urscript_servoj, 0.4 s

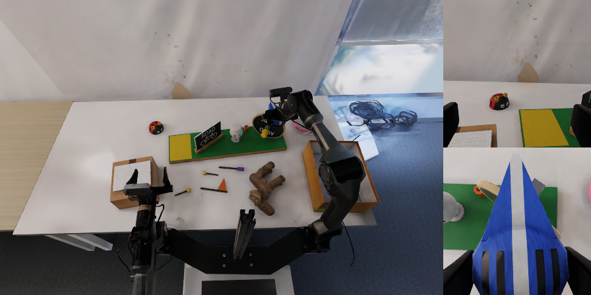R joints 17 102 -96 0 64 5, 423 -177 238, 42 9 -90, 20 -98 -1, 75. L joints 2 0 0 -2 5 2, 186 310 225, 100 7 -2, 7 -100 -3, 99. Camera -196 46 966, 55 1 -84, 0 -100 -1
servoj([0.2916, 1.7728, -1.6796, -0.0002, 1.1190, 0.0851]) # right
rq_move(60) # right
servoj([0.0387, 0.0053, -0.0029, -0.0319, 0.0901, 0.0335]) # left
rq_move(0) # left

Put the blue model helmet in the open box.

servoj([-0.1440, 1.5188, -1.2225, 0.3353, 0.9921, -0.6459]) # right
rq_move(167) # right
